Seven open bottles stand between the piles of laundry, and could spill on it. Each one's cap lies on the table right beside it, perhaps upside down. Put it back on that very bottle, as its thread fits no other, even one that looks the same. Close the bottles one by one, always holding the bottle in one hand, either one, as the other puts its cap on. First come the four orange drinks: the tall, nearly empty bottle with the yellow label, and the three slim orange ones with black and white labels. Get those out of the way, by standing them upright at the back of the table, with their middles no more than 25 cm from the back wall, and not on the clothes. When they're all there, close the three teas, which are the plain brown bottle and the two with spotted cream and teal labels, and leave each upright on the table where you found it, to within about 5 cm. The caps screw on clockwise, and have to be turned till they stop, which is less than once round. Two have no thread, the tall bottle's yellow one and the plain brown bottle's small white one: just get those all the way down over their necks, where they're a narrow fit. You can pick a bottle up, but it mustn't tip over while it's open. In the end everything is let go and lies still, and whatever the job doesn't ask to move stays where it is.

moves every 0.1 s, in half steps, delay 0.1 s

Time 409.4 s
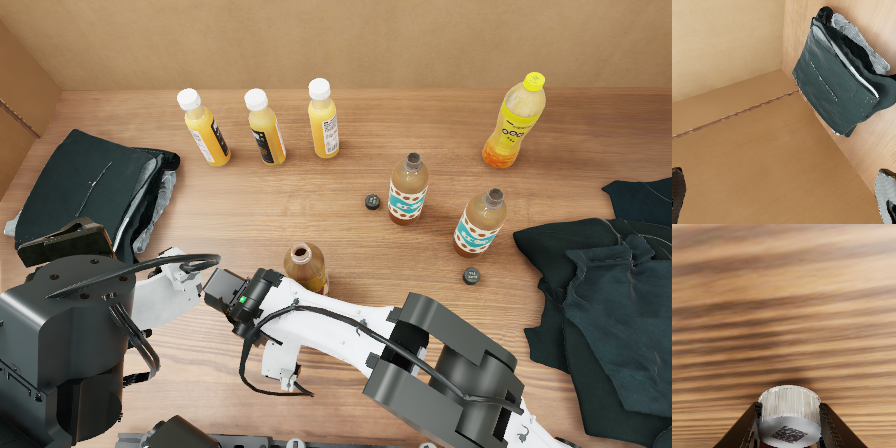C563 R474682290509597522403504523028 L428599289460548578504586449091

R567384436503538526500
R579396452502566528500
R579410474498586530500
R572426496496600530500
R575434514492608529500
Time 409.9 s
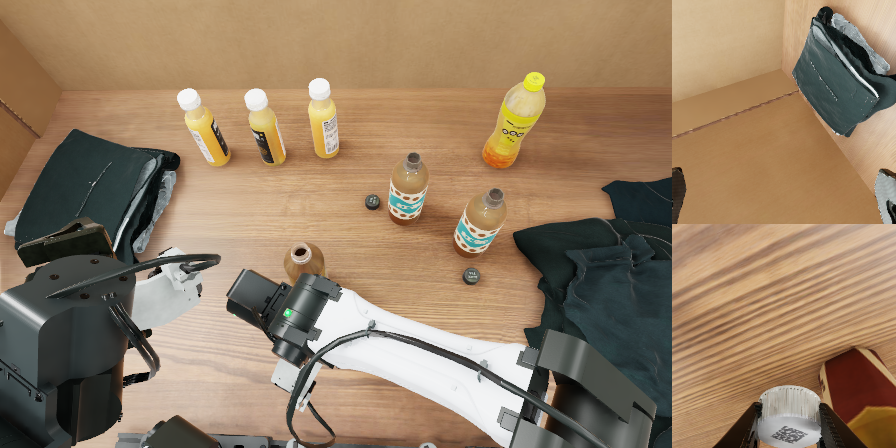C563 R485663283502598522414490551028 L428599289460548578504586449091

R568436526492610529500
R560436529492612530500
R548432535494612532500
R538424542496612534500
R533418548498612534500
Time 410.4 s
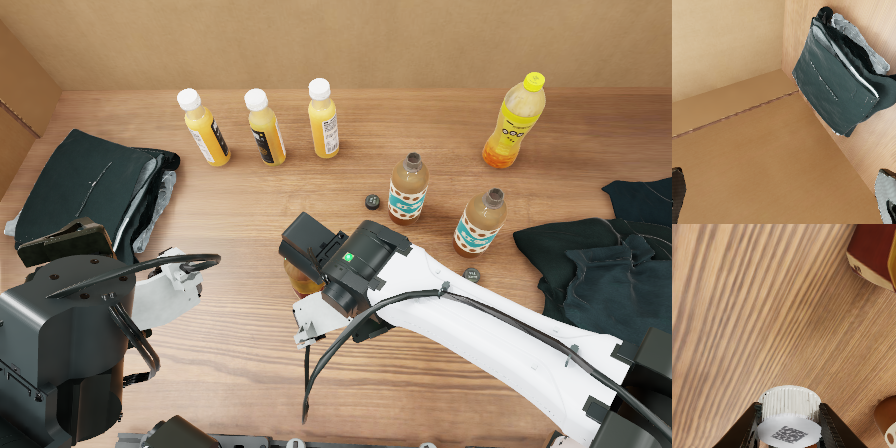C563 R501654292502599514476487596028 L428599289460548578504586449091

R533420548498612532500
R531424546498612530500 L516512503492508506500
R531430548498612528500 L532522506487514511500
R531438548496614528500 L559544511475526521500
R533446550491614527500 L579562518468534530500
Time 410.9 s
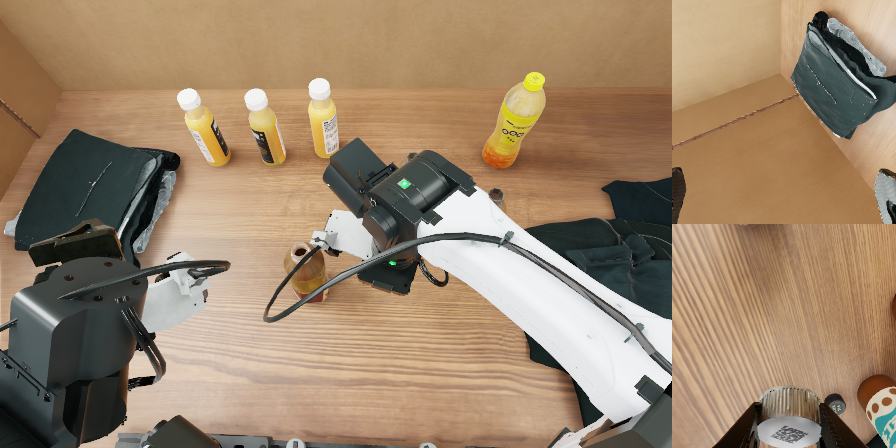C563 R510641303496599513546491588028 L432602289464551578496583444091

R531454546489608523500 L595574519464538540500
R526458545491602523500 L603578516464538544500
R518464533493582518500 L607578514471536548500
R513468521495566516500 L607578510475536549500
R505476510499542510500 L606578506479534551500
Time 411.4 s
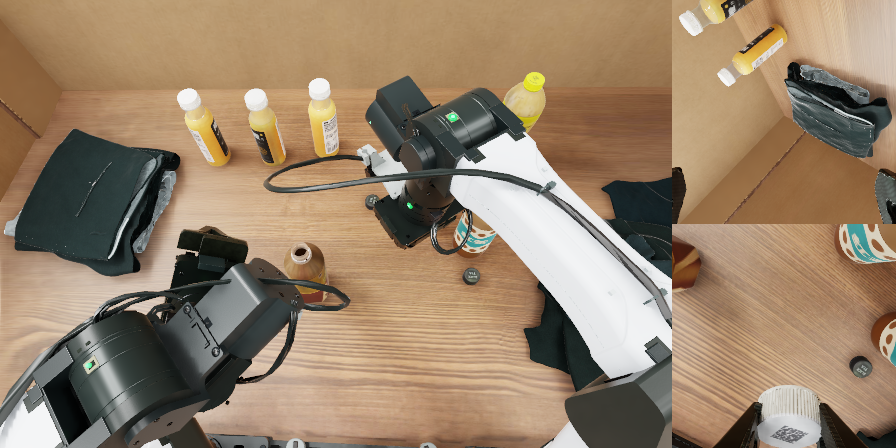C563 R516636311493599510586501551028 L453617293469560574459562433091

R500482502500524506500 L606576504481534551500
R498486498500514504500 L604580504485532553500
R498488498500508504500 L603584506487530553500
R498488498502506502500 L585596511487526559500
R500486498 L569604516489520561500
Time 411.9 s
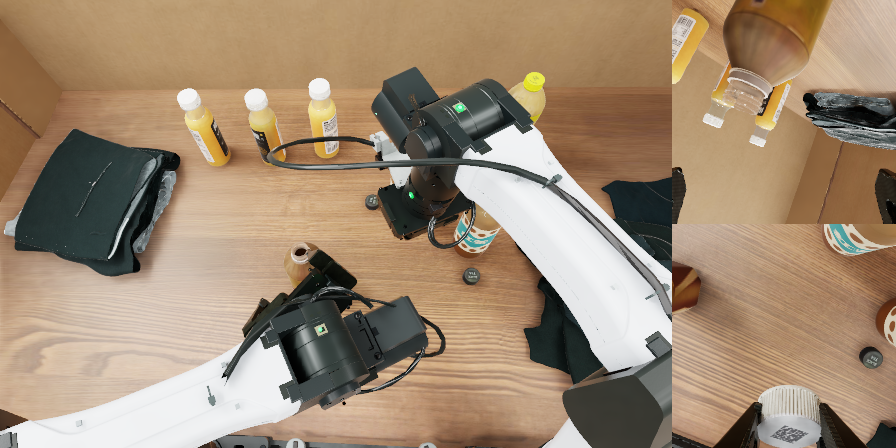C563 R516635312491599510592504539028 L477638294462558572426527439091

R500488498 L539602526491508555500
R500490500 L518596535495500548500
R500492498 L508568534498496532500
R500494498 L502546532501494520500
R500494498 L505516522505496510500
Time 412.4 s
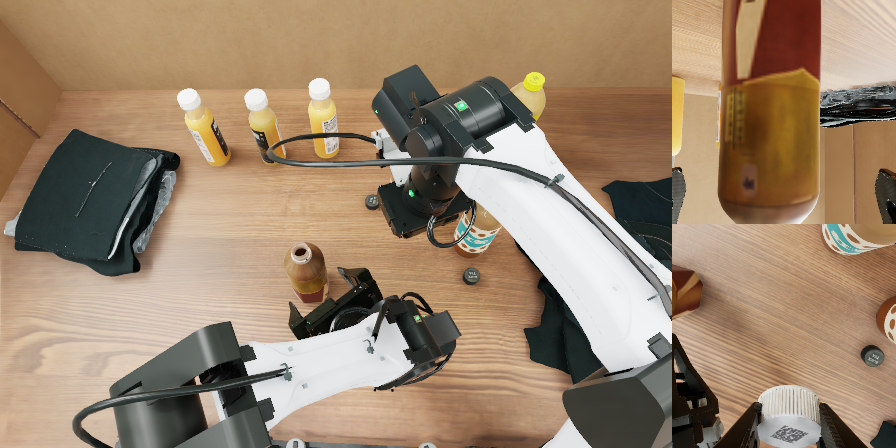C563 R516634312491599511593504537028 L480659299446549568421498438091

R500494498 L509502516
R500494498 L511496509
R500494498 L508496508
R502494500 L508496508
R502494500 L508496506
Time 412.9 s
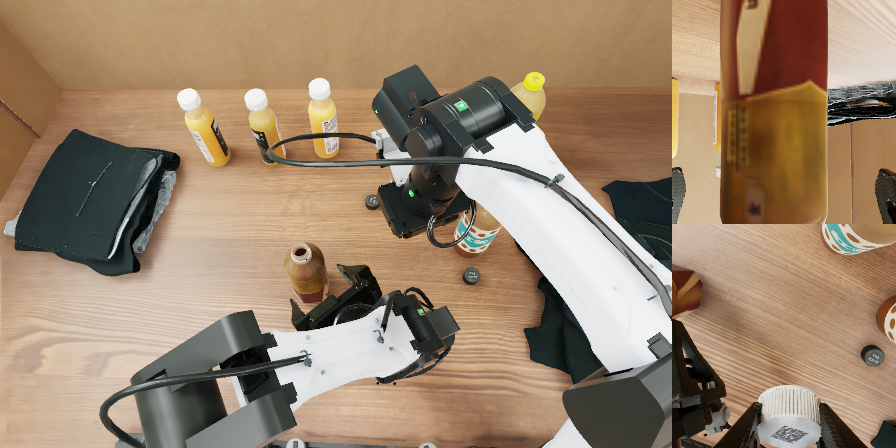C563 R516634312491599511593504537028 L481659300445547568422499438091

R500494500 L504498504
R500496500
hold
hold
hold
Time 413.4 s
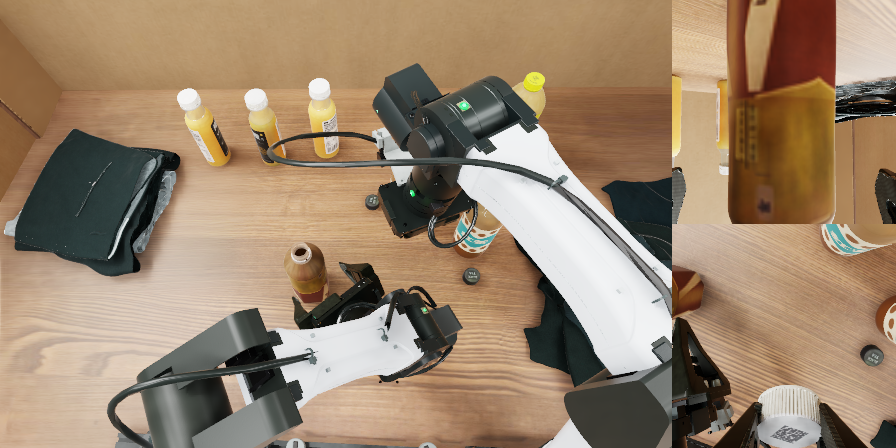C563 R516633312491599511593505537028 L481659301444546569422498438091

hold
L491504513
L481508525
L468514538
L456520536494504506500
L457516528493506510500
L463506520493508510500
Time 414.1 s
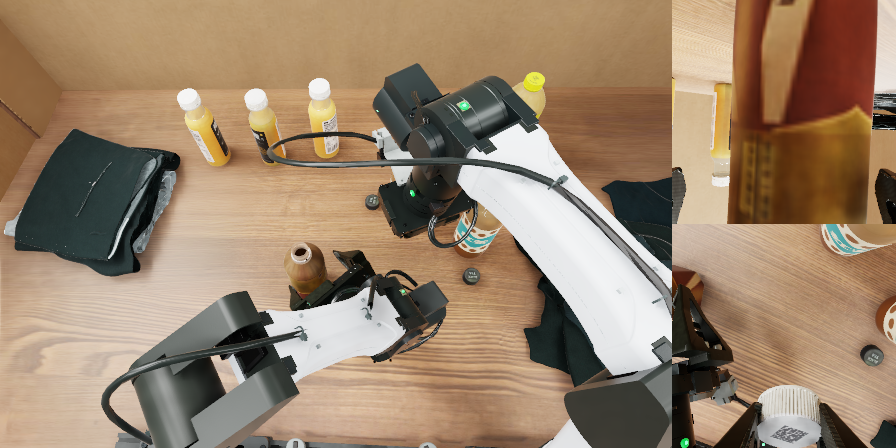C563 R516633312491599511593505537028 L477664308444547568424502436091

L476496509494508508496
L482492499494506506500
L490490495496504504493
L492490494498504502495
L492490496500502500493
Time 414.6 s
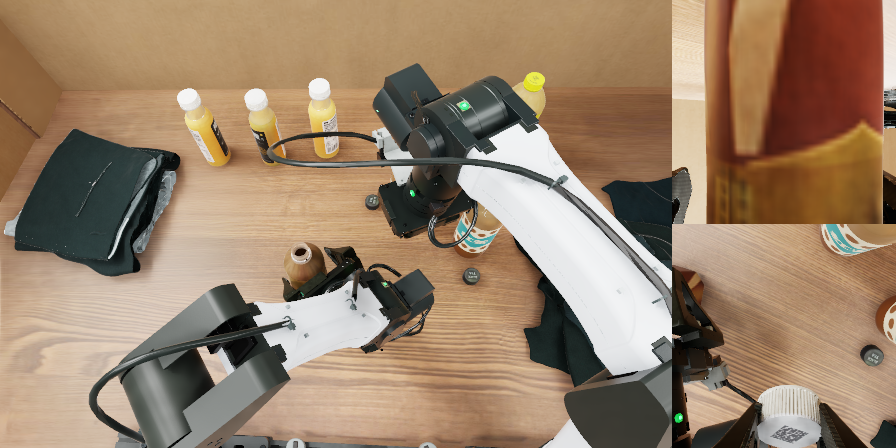C563 R516633312491599511593505537028 L475665310444547568422498437084

L492490496500502500495
L494492496500502500492
L496496498500502500494
L498500498500500500468
L498500500500500500471
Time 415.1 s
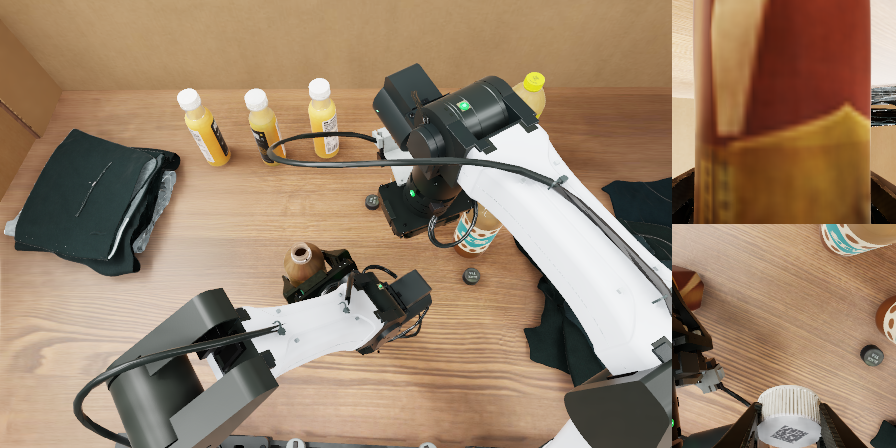C563 R516633312491599511593505537028 L474664310445547569421497438064

L500500500500500500481
L500500500500500500482
L500474500500500500482
L500446498
L520438491502502498490
L548430493512506493490
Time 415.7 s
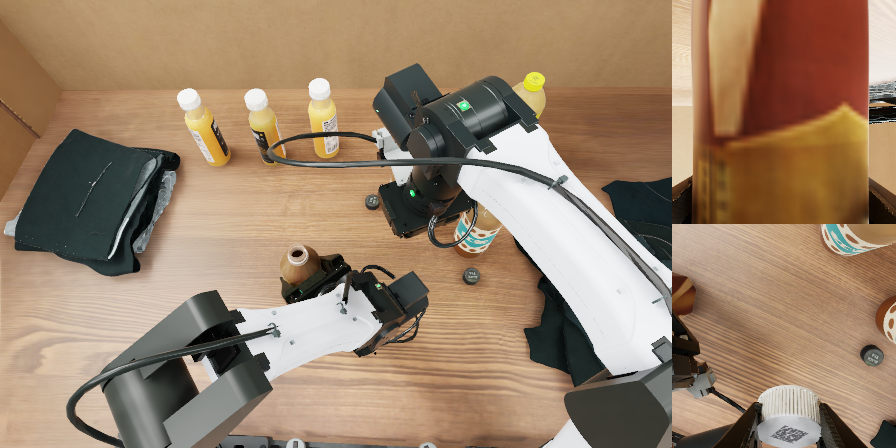C563 R516633312491599511593505537028 L471662307442550565422489438064

L586440491517506489490
L611452480517504487490
L608472488517498487490
L592490495517492487490
L558512503515492489490
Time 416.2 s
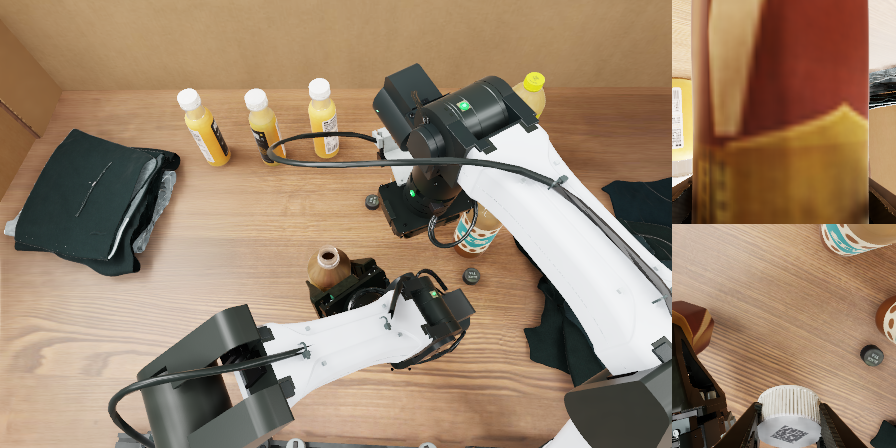C563 R516633312491599511593505537028 L487655302444549567420491440064

L538528508515496489490
R487488489498496502500 L524534507512498493490
R473478479496490502500 L516534505510500499490
R450464463492482504500 L510532503508502504490
R429462452490476505500 L508534504508502504490
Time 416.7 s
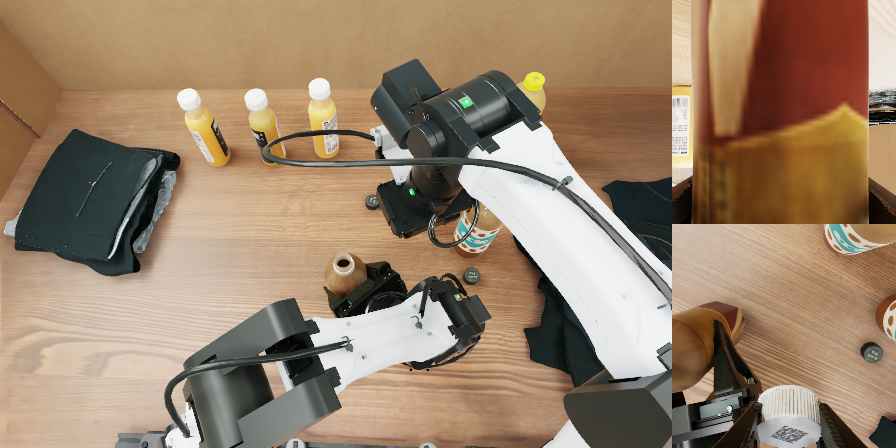C563 R515629310490599511592505539028 L491661303444550566423498437064

R421492452484474501500 L506520502506504506490
R422528458480474495500 L506510502506504506490
R434560466477478487500 L506508502506504504490
R444574471479480481500 L506508502506504504490
R459568476483484483500 L506508502504502504490
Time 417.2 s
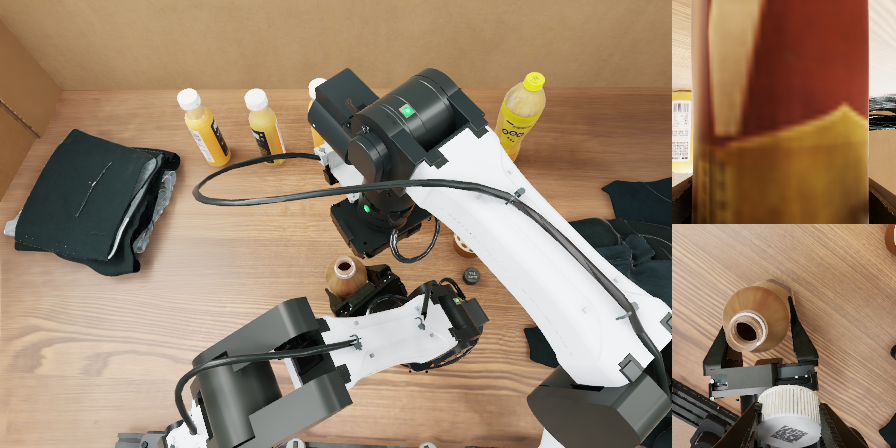C563 R500628301491600503583506555028 L491664303444549567422498437064

R469562482487488483500 L506506500
R483544489489492487500 L506506500
R492534496493496488500 L504506500
R498528500494498492500 L502506500
R500524500496498492500 L502506500
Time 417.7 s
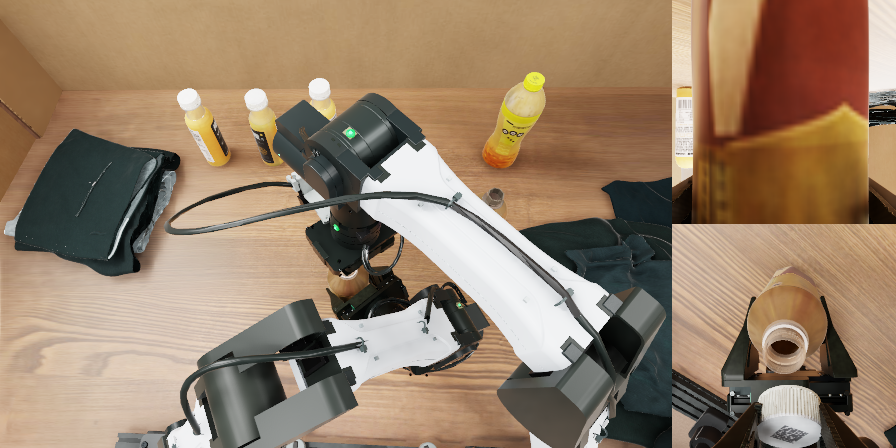C563 R496632299495600499581505559028 L492664303445547569421498438064

R500524498494498492500 L502506500
R500524500494498492500 L502506500
R500522500496498494500 L502506500
R500514500 L502506500
R502506498 L502506498
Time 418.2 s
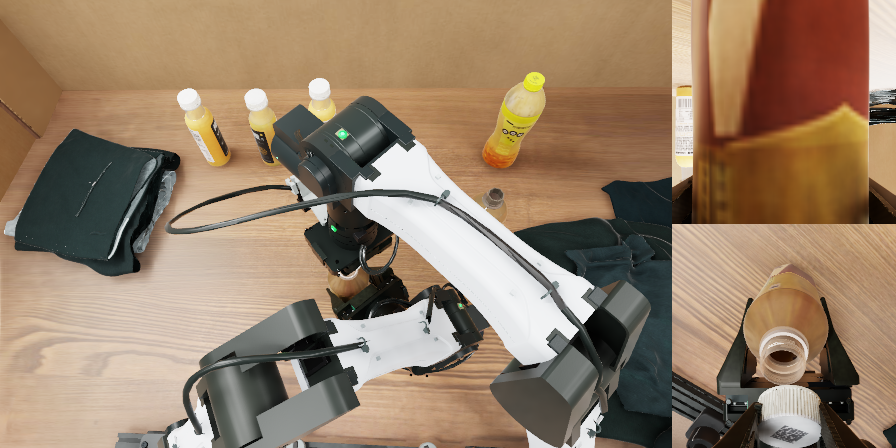C563 R496635299497600497580504560028 L492664303444546569421498438063

R502504496 L502504498
R502504498 L500504498
R502504498 L500504498
R502504498 L500504498
R502504498 L500504498
R502504498 L500504498
R502504498 L500504498
R502504498 L500504498
L500504498
L500504498
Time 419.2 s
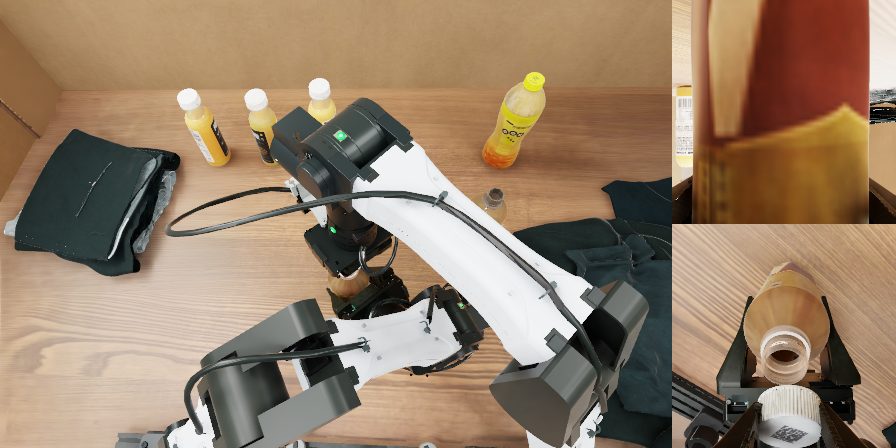C563 R496635299498600496580504560028 L492664303444546569421497438063

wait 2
R496502498500502498500
R490504497
R490514499496502496500
R492520502496502496500
R494522506496504496500
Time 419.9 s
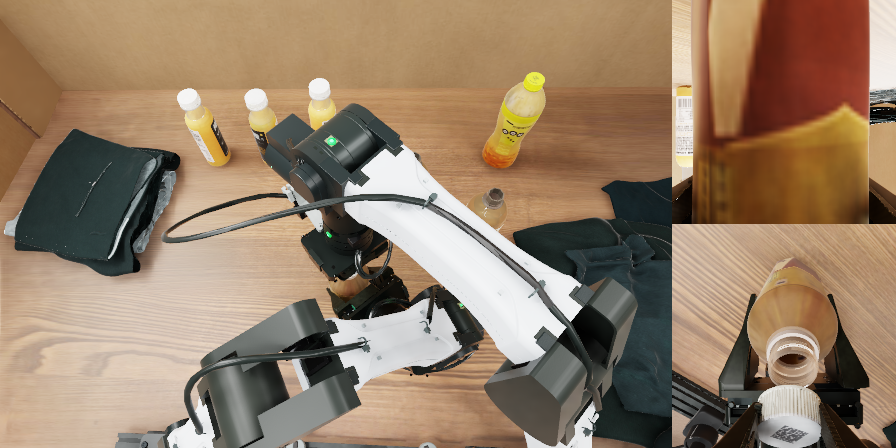C563 R495638298501600494579503561028 L492664303444546569421497438063

R496518504
R496520502498506500500
R496522504498510502500
R494514506496530506500
R494514504494548508500
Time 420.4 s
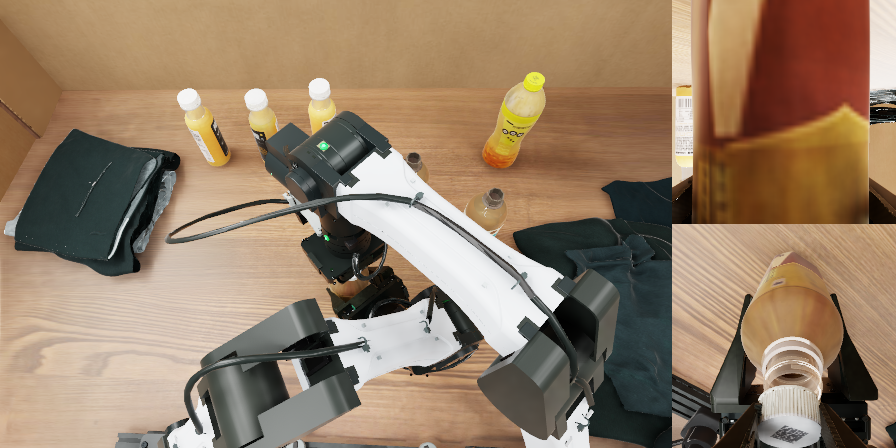C563 R495641298502600493581503558028 L492664303444546569421497438063

R492516502491570511500
R492516504485584513500
R492516504481594515500
R492518504479600515500
R494520504479602515500
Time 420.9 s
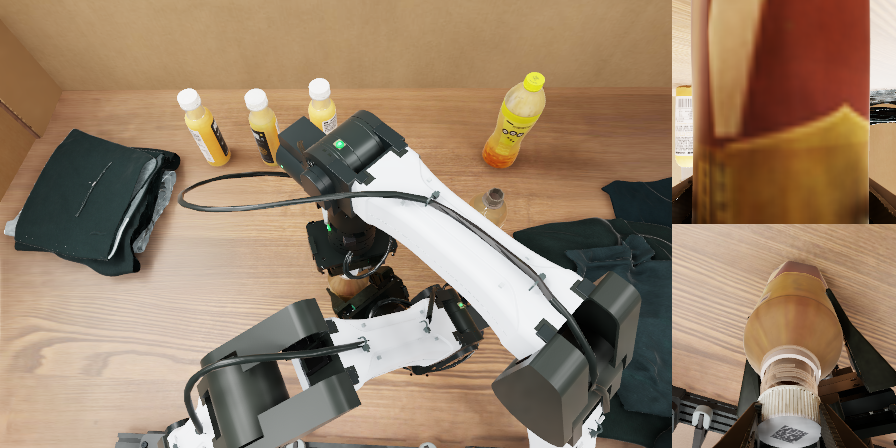C563 R494641299491599492598510517028 L492664303444546569422498438063

R494520502477602513500
R496522504475602511500
R496522502472602510500
R496522500470602506500
R496510500472600504500
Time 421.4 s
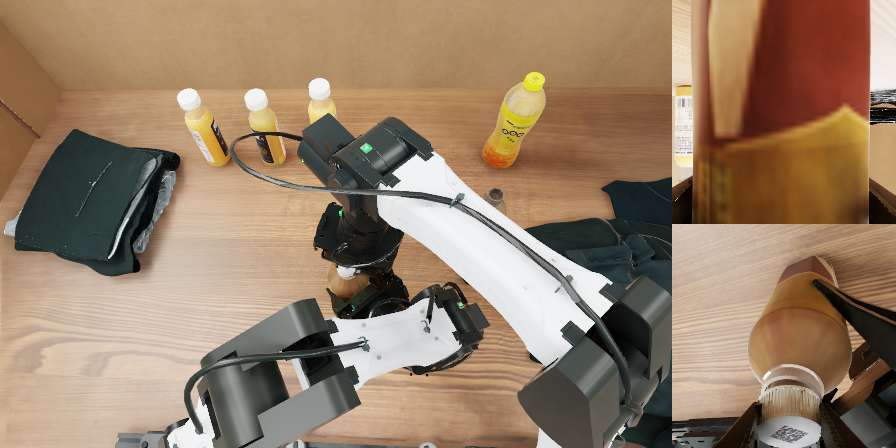C563 R493643300480598493592516463028 L492664303444546569422498438063

R496512500472592498500
R496512500472586494500
R498512500473572491500
R496512500475560489500
R496512500479540491500
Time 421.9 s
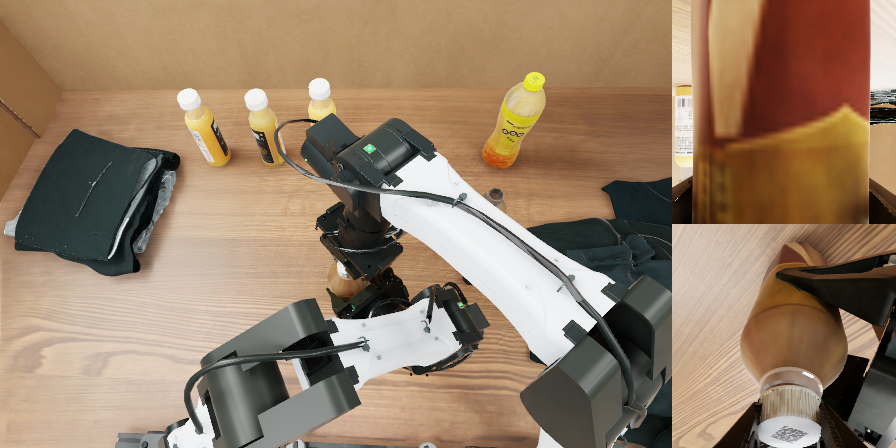C563 R493643300479597491560506420028 L492664303444546569422498438063

R496510502486524495500
R498510502492514498500
R498510502492510498500
R498510502494508498500
R498510502494506498500
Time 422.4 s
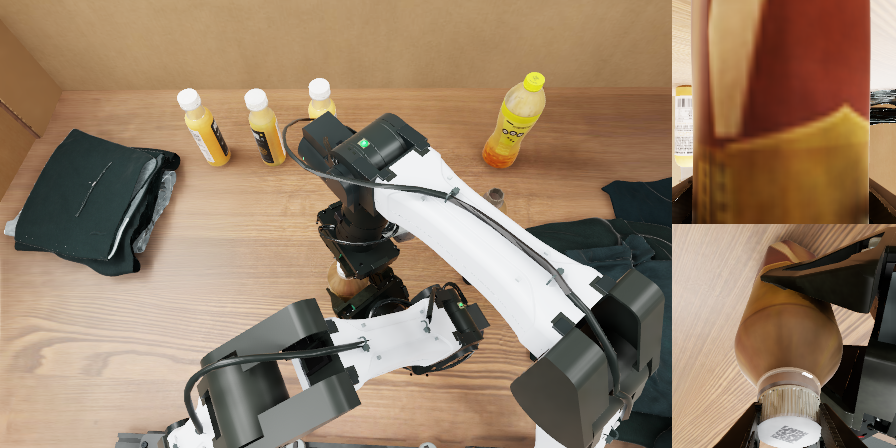C563 R493643300480597490553502415028 L492664303444546569422498438063

R498510500494506500500
R498510500
R498510500
R498510500
R498510500
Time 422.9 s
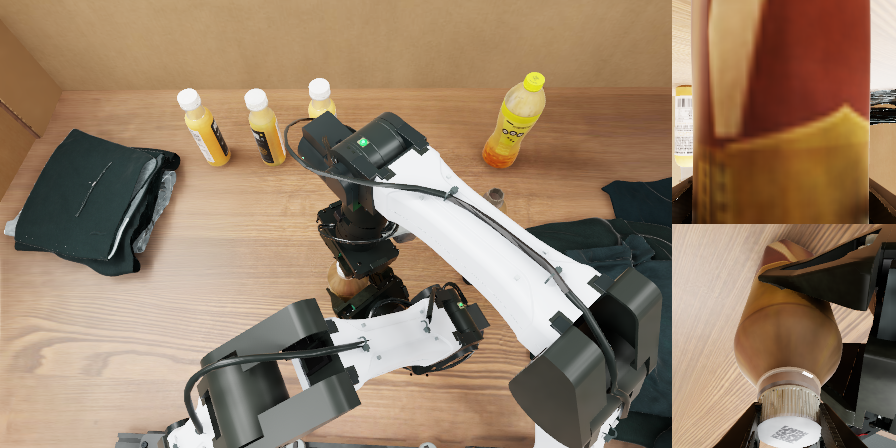C563 R493643300480597489551501414028 L492664303444546569422498438063

R498510500
R498510500
R498508500496500500527
R498504500496500500527
R498496500498500500515
R498476502
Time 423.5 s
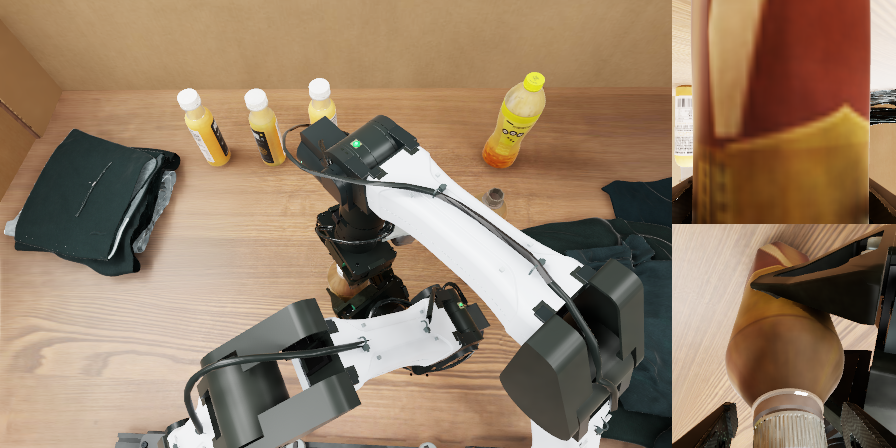C563 R493647299483597484551495414054 L492664303444546569422498438063

R498450506506500506500
R499430510508500508500
R501414518513500511500
R507410522515502511500
R528418539521506513500
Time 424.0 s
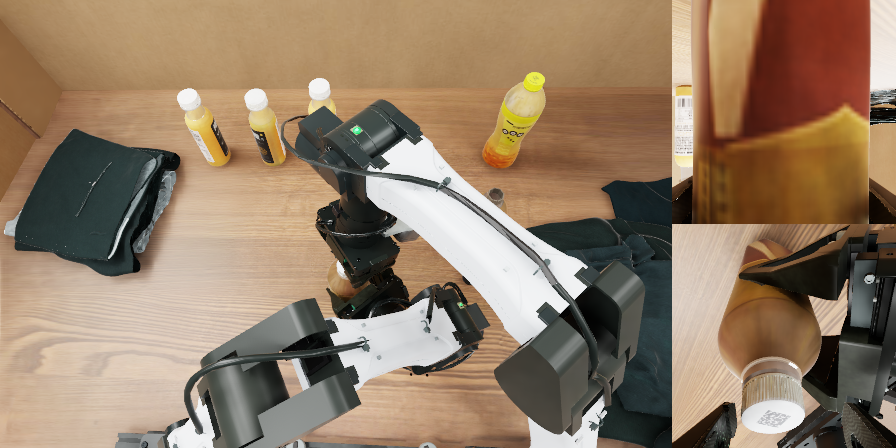C563 R494638299484597484550494414054 L492664303444546569422498438063

R545424554529512514500
R558450577535520514506
R561462593543526514506
R556474577537524510500
R549482557528522504500
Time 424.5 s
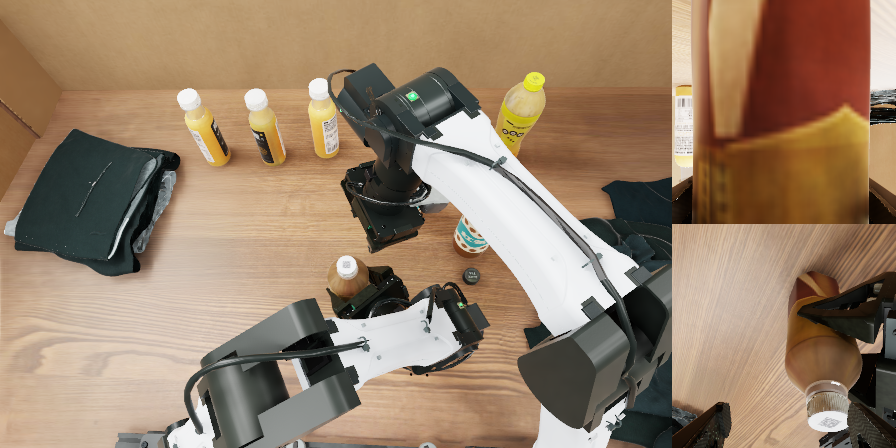C563 R502636314475597500536510407060 L492664303444546569422498438063

R532476530522514503500 L500476498
R523466515518508503500 L498452498
R516456505518504503500 L484444501500502500490
R514452507518502503500 L466436506
R514454507518502503500 L437430519502506502490
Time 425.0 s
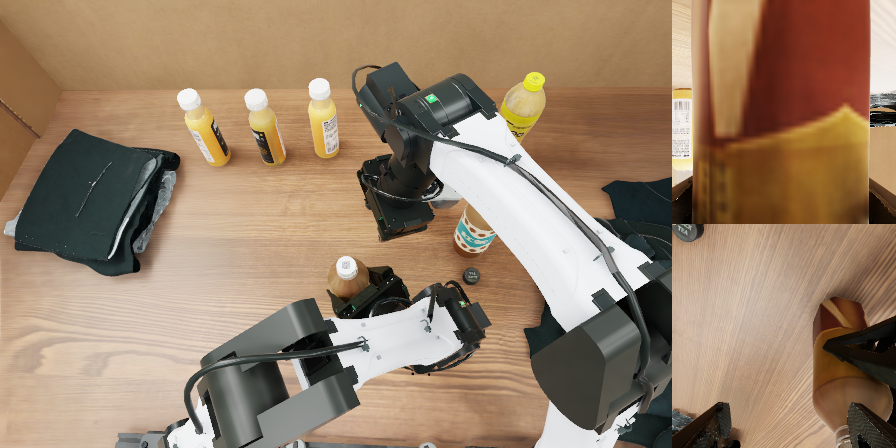C563 R505639317475597504532512406060 L491664302444549567423499436063

R512456507518502503500 L410426535504508504490
R512462505514502503500 L410428543507508512490
R508476504508500500500 L420430540507510520490
R504494502 L451454529509512522490
L469470520511514519490
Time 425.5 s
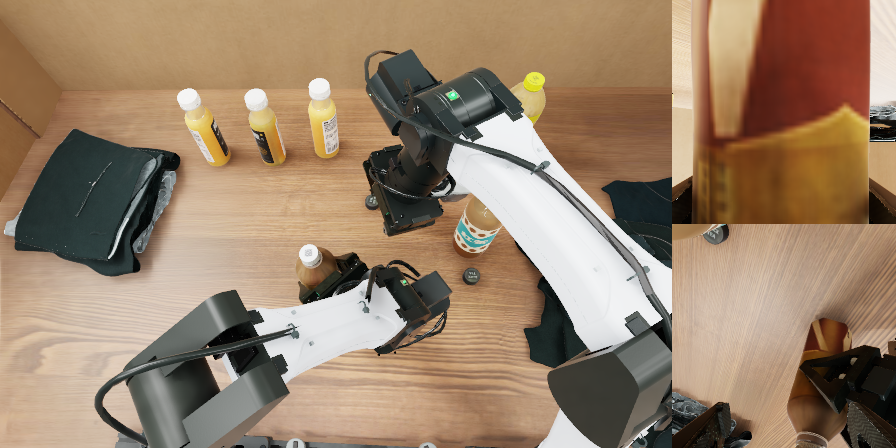C563 R506633317474596511530519407060 L479663307445555563425501434063

L477478513511512519490
L476490509507508518490
L476502503505506516490
L476514501503504514490
L476512497499502514490
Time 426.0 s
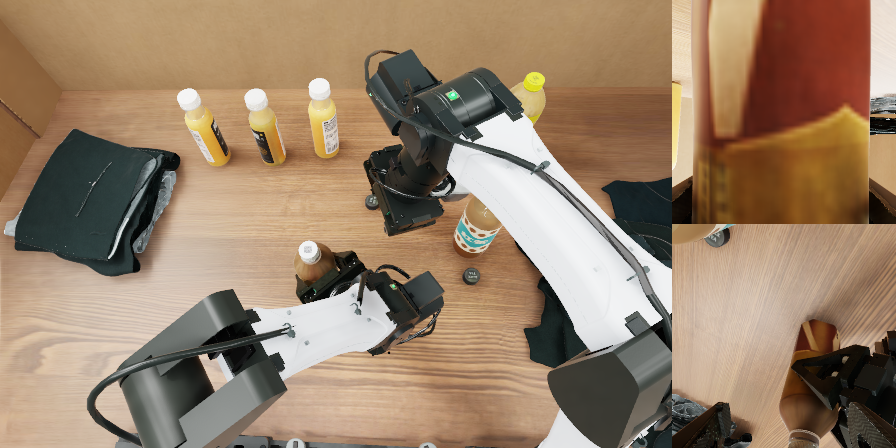C563 R507633317474596511530519407060 L479663310447548570421503438063

L476512493495500512490
L476512493493500510490
R496500502 L475512491493500510490
R496500502 L475512491493498510490
L475512491493498510490
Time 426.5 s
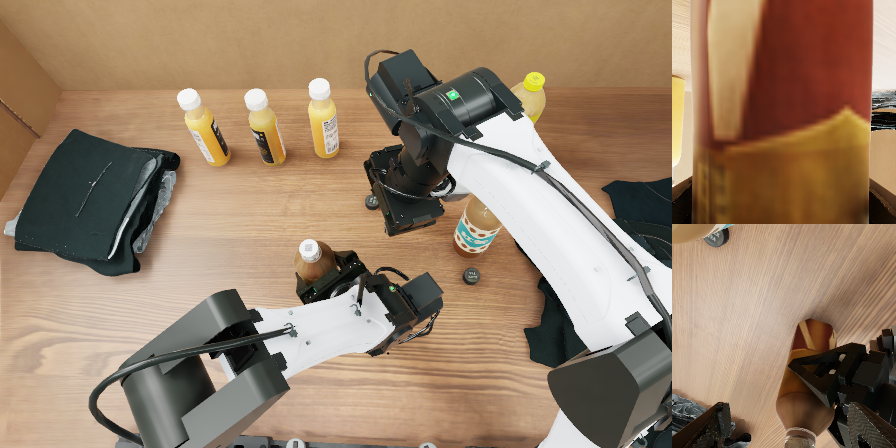C563 R507633317474596511531519407060 L479663310447547571421503439063

L475512491492498508490
R498504500 L475512491492498508490
L475512491493498510490
L475512491493498510490
L475512491492498508490
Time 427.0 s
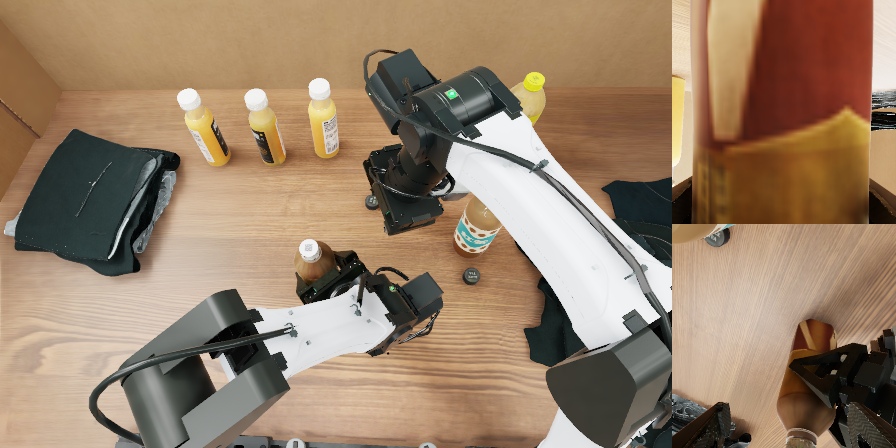C563 R506633318474596511531519407060 L479663310447546571421503439063

L475512491492498508490
L475512491492498508490
R520498505502506500500 L482510493492498508529
R539498512504512500500 L486508493492498508529
R575494522508524500500 L492502496494500508520
R606492526512534499500 L500482504500502508500
R619484524514538499500 L512464491502502508500
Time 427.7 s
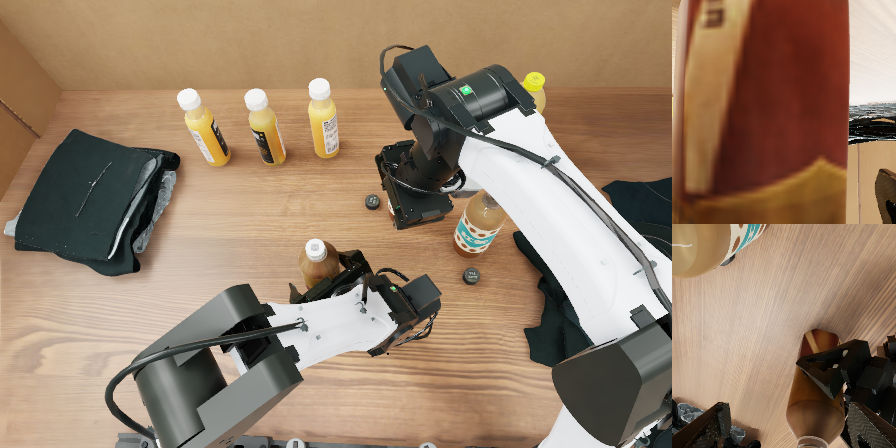C563 R515634322476596515522521405060 L478668309445550567422499437091

R617480520516538499500 L523454481504502508500
R591486513514530499500 L539444474510504499500
R570492506510524499500 L546444467512504497500
R540496498506514500500 L546444467512502495500
R524496495504510500500 L546446467512502493500
